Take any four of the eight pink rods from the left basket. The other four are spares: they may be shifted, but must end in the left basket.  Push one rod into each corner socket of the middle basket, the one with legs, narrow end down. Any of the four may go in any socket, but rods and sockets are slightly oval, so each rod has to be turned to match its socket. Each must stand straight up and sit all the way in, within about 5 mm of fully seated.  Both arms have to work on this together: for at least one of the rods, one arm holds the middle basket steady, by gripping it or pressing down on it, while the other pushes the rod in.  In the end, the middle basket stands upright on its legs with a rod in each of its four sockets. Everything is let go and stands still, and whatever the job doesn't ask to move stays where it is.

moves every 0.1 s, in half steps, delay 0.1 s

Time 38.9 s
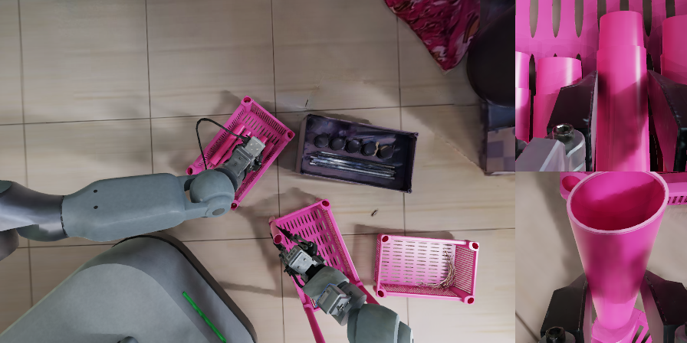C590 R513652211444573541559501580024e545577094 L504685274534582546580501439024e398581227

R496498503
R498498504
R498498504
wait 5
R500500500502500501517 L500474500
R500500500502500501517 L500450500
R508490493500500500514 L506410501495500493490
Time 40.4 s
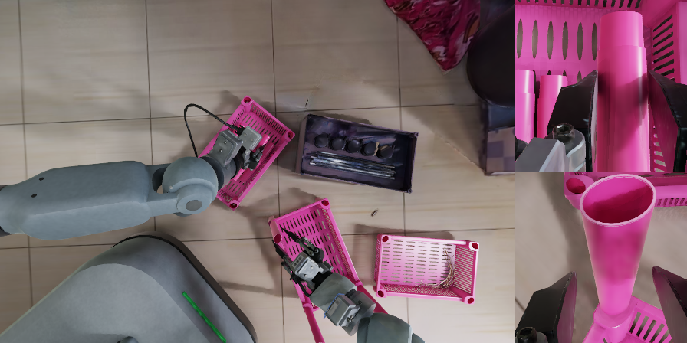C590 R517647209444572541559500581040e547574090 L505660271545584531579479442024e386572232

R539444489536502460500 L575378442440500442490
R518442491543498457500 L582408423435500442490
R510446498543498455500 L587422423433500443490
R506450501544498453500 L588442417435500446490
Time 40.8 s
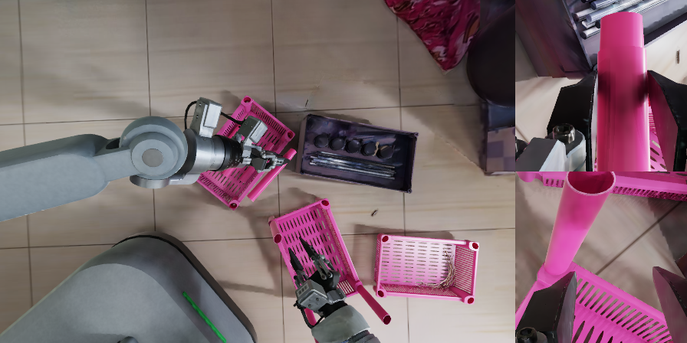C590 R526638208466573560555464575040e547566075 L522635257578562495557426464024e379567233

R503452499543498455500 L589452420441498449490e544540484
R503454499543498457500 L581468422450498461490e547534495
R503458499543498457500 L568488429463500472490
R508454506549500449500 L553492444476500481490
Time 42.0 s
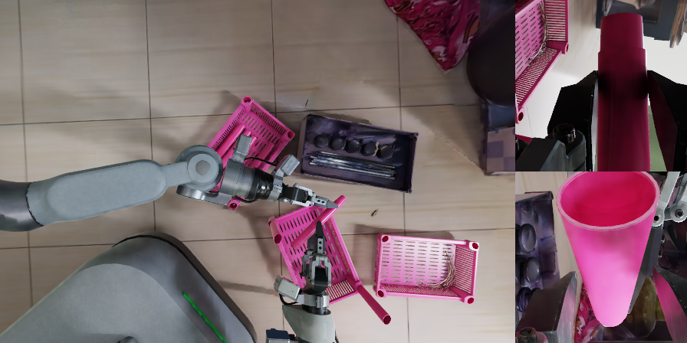C590 R534622224506526596503404526040e533569067 L546624233595518475520402508023e392577230

hold
hold
hold
hold
R498502499499498502461
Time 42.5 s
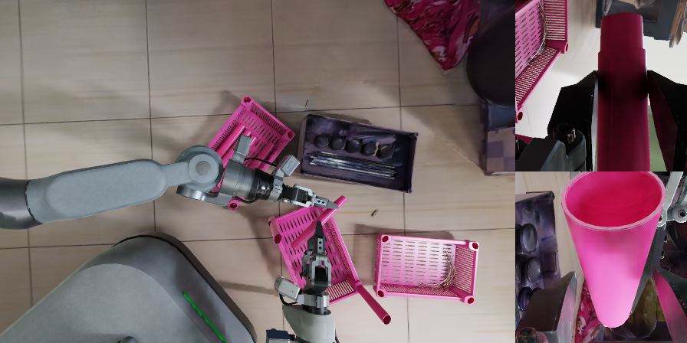C590 R534622224506527596502404526040e533569067 L546624233595517475520402508023e392576231

R498504499499498502461
R500502500500500500472
R500502500500500500476
R502502501500500500476
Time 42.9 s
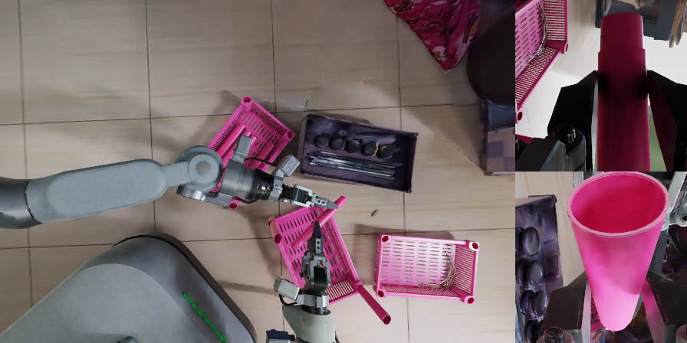C590 R533622224505527596503404527025e534569067 L546624233595517475520402508023e392576232

R502502501500500500476
L500500500500500500523
L500500500500500500523
R500496487 L477496506500500500520
R498488474 L453492512500500500507e463462528
R512500468504518527490 L440516498511510505500e462454539
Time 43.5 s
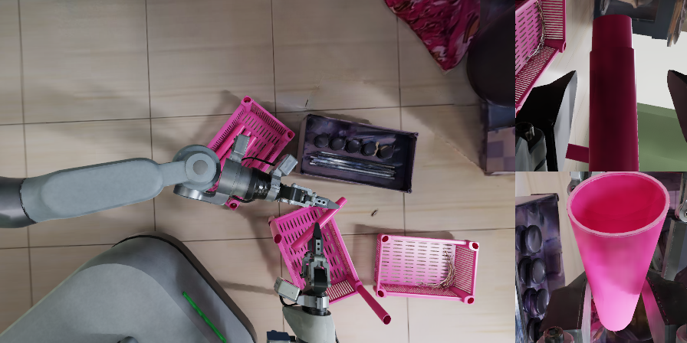C590 R534623222505527596503404527025e533569066 L543623234595517475519402508044e390574233

R525512473506536555490 L439538475521520511500
R528526490507542564490 L465576455534534517500
R533528506506544566490 L489608443544546523500
R535528516506546566490 L485624463552550527500
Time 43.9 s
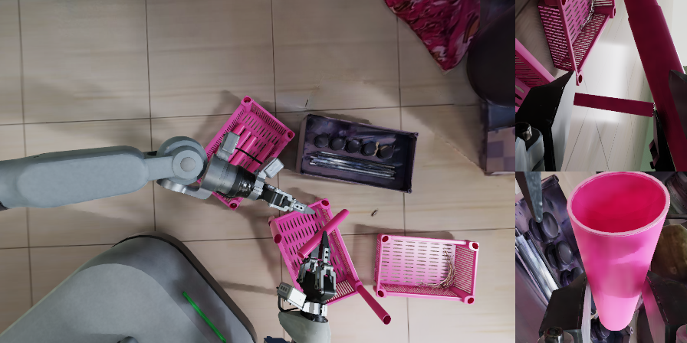C590 R539626219518528594544412518025e524571064 L533634227587532462528405484045e388568241

R533526515506544566490 L467626485552552525500e565488561
R531528514508544567490 L461624502547544522500e564486555
R534526513506546566490 L460618504541538521500
R532530512506546566490 L493594487524524515500
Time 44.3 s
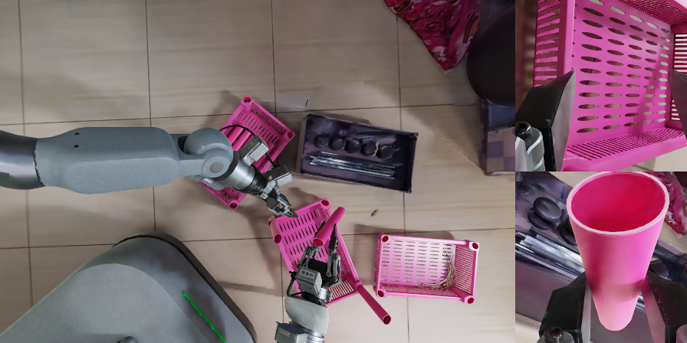C590 R545632222532537587583445492025e509579070 L527659224564560452529423443045e401568249

R534528513507544564490 L530566473508510506500
R531540509507544564490 L534548473e554518501
R527548505506544562490 L523538482e539506507
R513546500504526536490 L506524496
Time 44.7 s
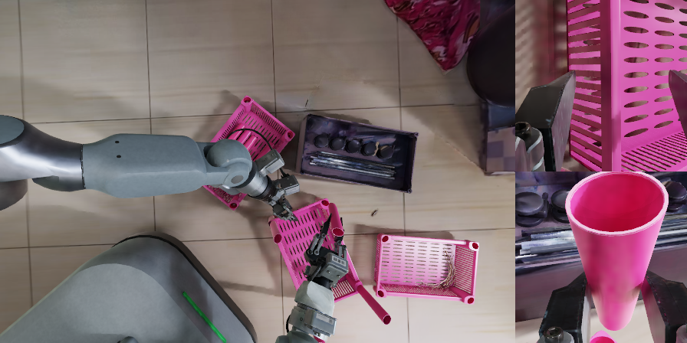C590 R551640225538550578592490462025e495585081 L531671219558566452528429436045e411571250

R508536497501508512490e523504503 L501510498
R505524496e537500490 L498506504
R504504500 L499504502e504492509
R498496504 Le504492509
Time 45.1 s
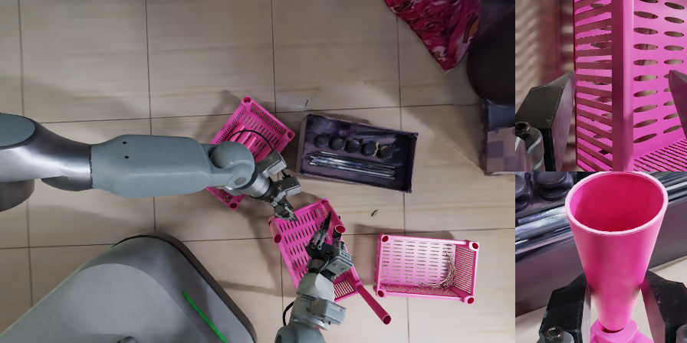C590 R552646224538554575589500455025e494587084 L532673218558566452528429436045e414572250

L496504503
hold
hold
hold
hold
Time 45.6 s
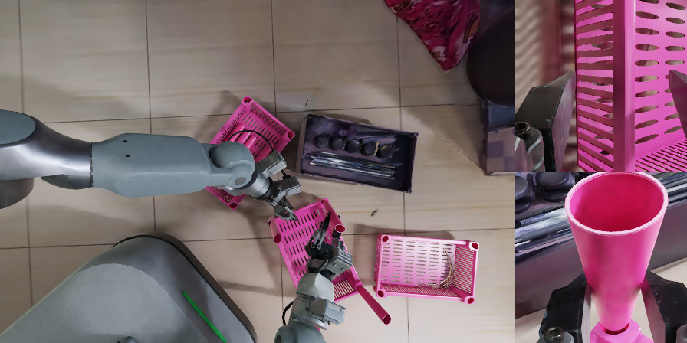C590 R552646225538554575589500455025e494587084 L532673218557566452528429435045e414571251

hold
hold
hold
hold
R498502499 L501500498500500500460
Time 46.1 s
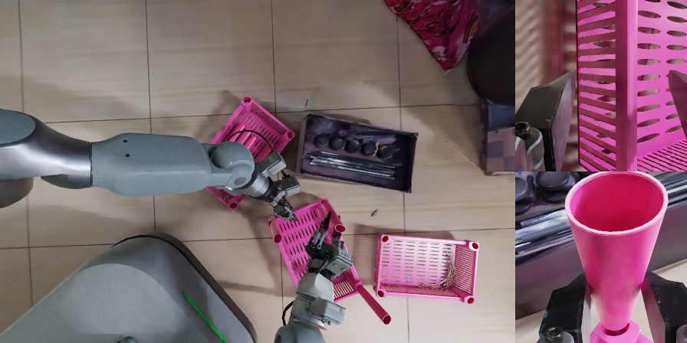C590 R552646225538554576589501455025e494587084 L532673218557567452528429435045e414571251

R496506498 L501498498501500498460
R497506496 L501498498501500498467
R497506496e514498494 L500498496500500500486e503494508
R499506497e514498494 L499500497500500500491e504494506
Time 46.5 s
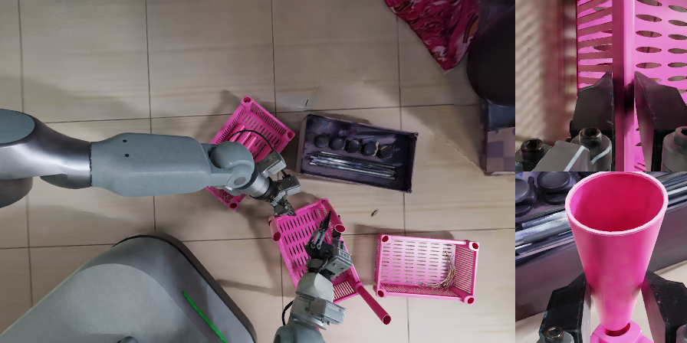C590 R552646225538553576589501455025e494587084 L532673218558566453528429435011e414571252

L499502497500502500491
L499502497500500500491
hold
hold
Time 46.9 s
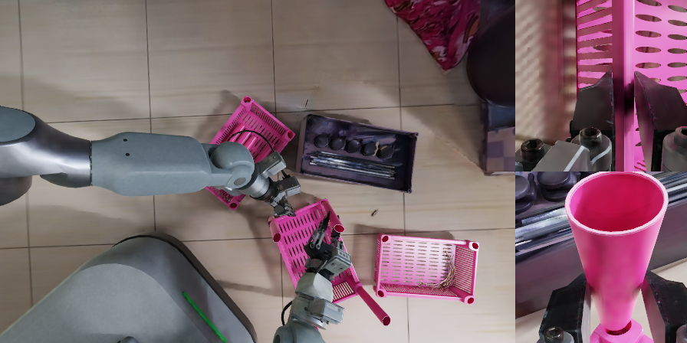C590 R552646225538553576589501455025e495586083 L532673218558566452528429435011e414570252

hold
hold
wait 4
R500504500
R501508498
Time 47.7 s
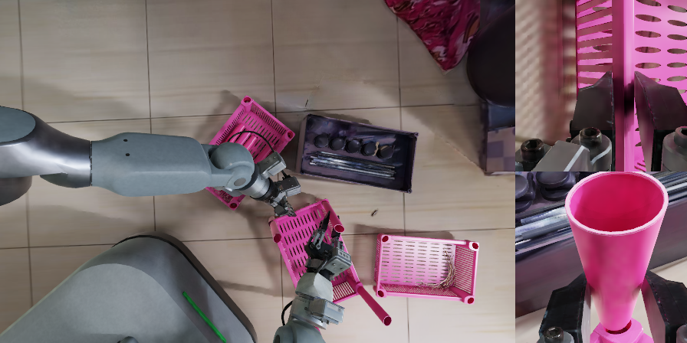C590 R552647224538553576589501455025e496586083 L532673218558566453528429435011e414570252

R500510500
R499510502497500501490e527500500
R503510508488500505490e538506513
R506510514480498508490
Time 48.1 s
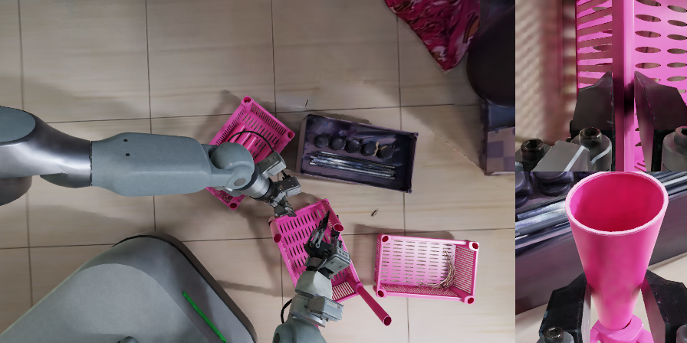C590 R552648225538555574589501455025e498587084 L532673218558566453528429435011e414570252

R503506511486498506490
hold
hold
hold
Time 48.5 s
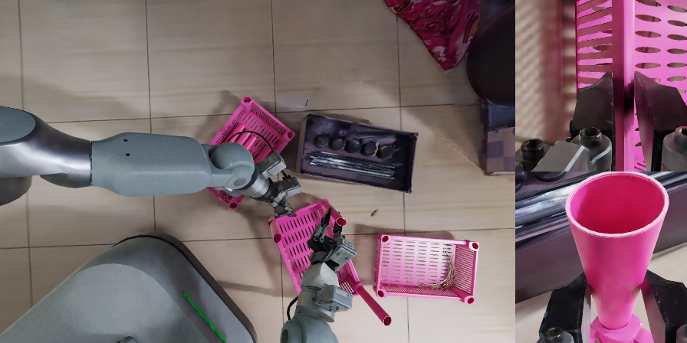C590 R553649226535562570589500455025e502588088 L532673218558566453528429435011e414570252

hold
R502502505493500505490
R505504512484500510490
R506506514482500509490
R506508514485500508490e550506530
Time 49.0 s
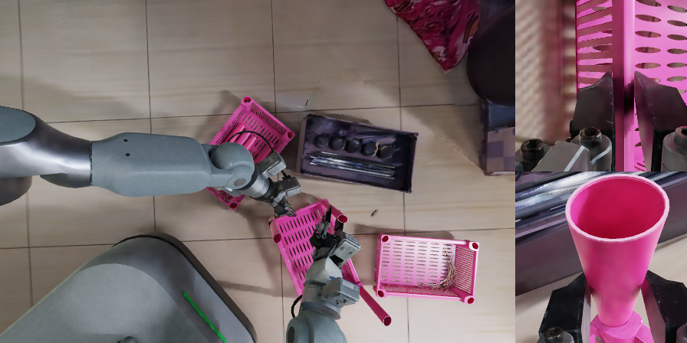C590 R554650228533568565589500455025e504589091 L532673218558566453528429435011e414570252

R504510509493500505490e555498511
R500512504
R497508501
hold
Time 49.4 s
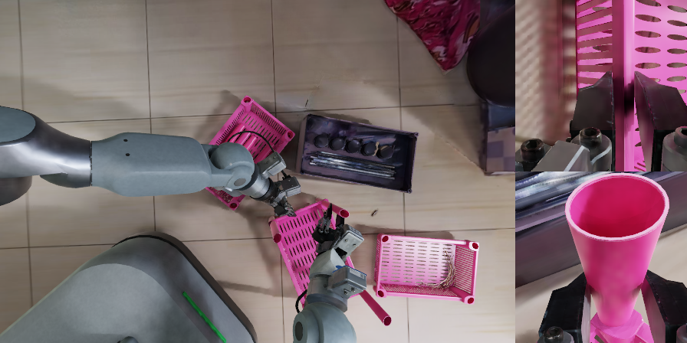C590 R554652229531572562589500455025e510590094 L532673218558566453528429435011e414570252

hold
hold
R499500502500500500521 L499500502500500500536
R499500502500500500521 L499500502500500500536
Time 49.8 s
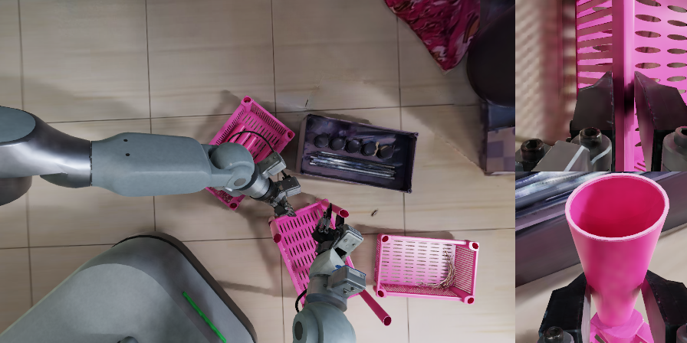C590 R554652229531572562589500455026e510589094 L532673218558566453528429435013e414570252

R496488491500500500518e526492484 L495490506500500500529
R493478483500500500506e533488472 L495480511500500500511e495478522
R488454467 L476456526e474458534
R477438457 L460434538
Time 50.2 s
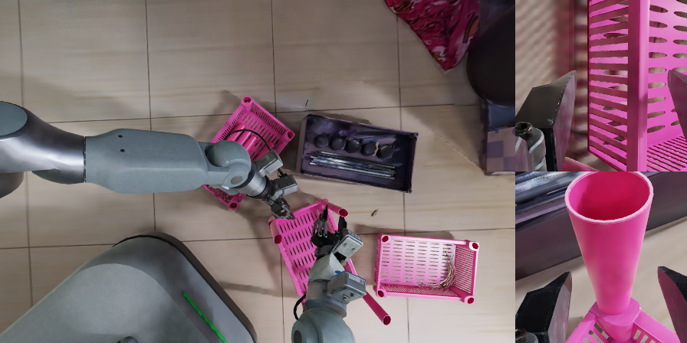C590 R553649226530573562589500455045e514588090 L529672220557567453529430435044e412567255

R474436450 L459432540
R478438455 L470434532
R481462477 L491456513
R492486494 L504478505
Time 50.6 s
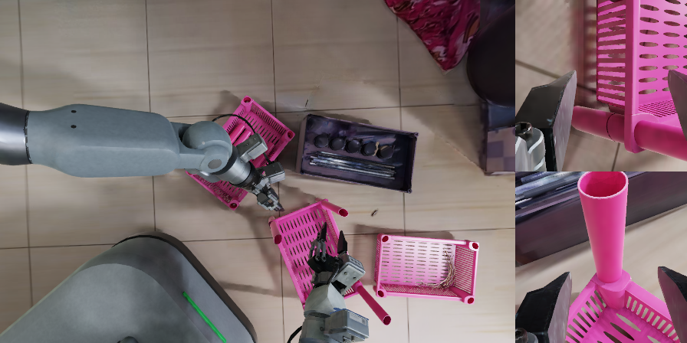C590 R549638217531572562589501455045e519583081 L519662228556568453530430435044e403558260

L510486494
L509488496
L510490498
L509492500
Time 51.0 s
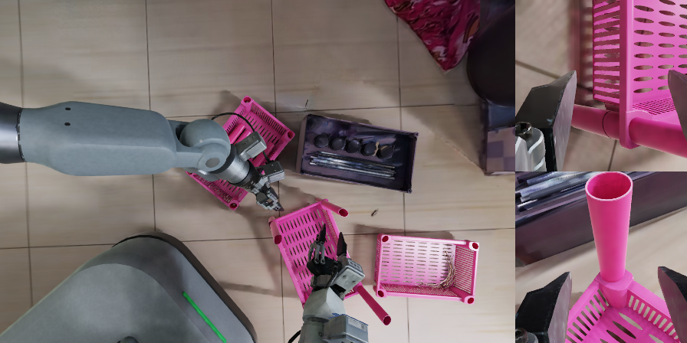C590 R548637217530572562590501455045e520582080 L519661227557568453529430435044e402557260

L506492501
L504494500
L503496499
hold
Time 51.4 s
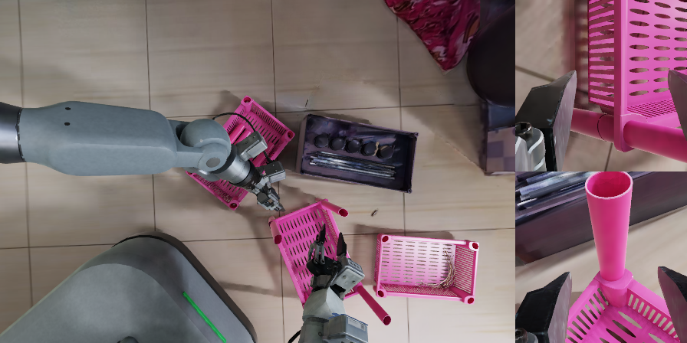C590 R548638217530572562590501455045e520582080 L520660227557567453529430435044e403557260

hold
hold
hold
hold
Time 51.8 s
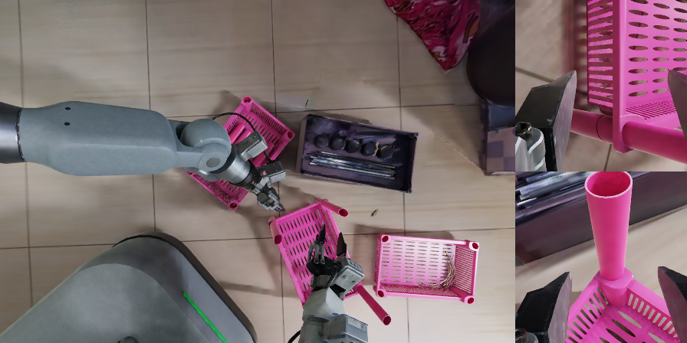C590 R548638217530572562590501455045e520582080 L520660227557567453529430435044e402557260

hold
hold
hold
hold
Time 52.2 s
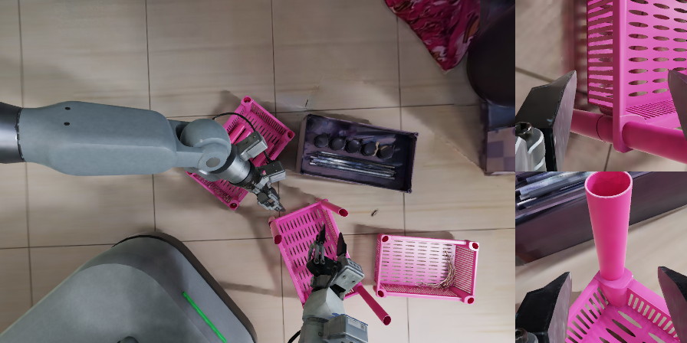C590 R548638217530572562590501455045e520582080 L520660227557567453529430435044e402557260

hold
hold
hold
hold
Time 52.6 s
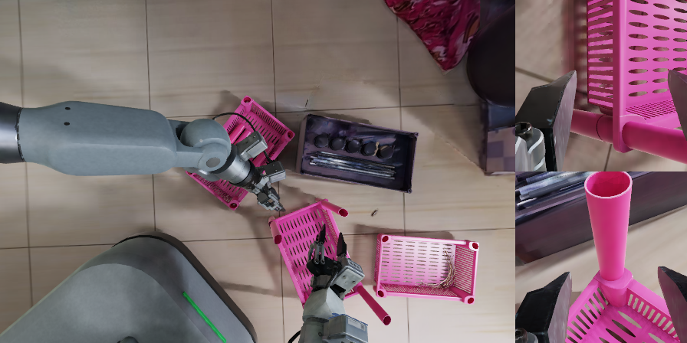C590 R548638217530572562590500455045e520582080 L520660227557567453529430435044e402557260

done
